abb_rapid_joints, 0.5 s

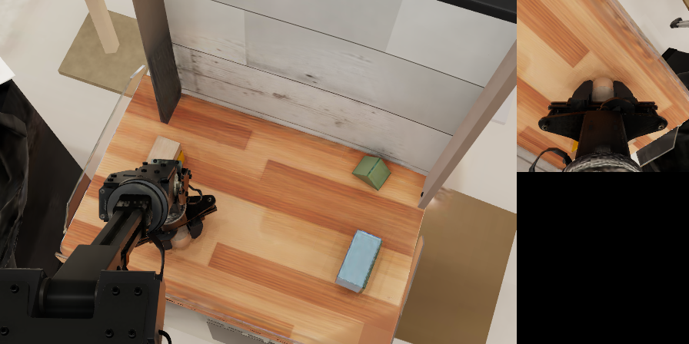R joints 18 13 41 2 36 -30, 243 69 21, 0 -1 -100, -71 70 0, 28. Camera 69 -92 782, 34 12 -93, 34 -94 0
MoveAbsJ [18.4,12.9,40.5,1.9,36.3,-29.7], vmax, fine, tool0;
g_MoveTo 27.5;

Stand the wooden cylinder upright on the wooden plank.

MoveAbsJ [20.4,5.2,32.7,1.0,49.8,-30.2], vmax, fine, tool0;
g_MoveTo 0.0;
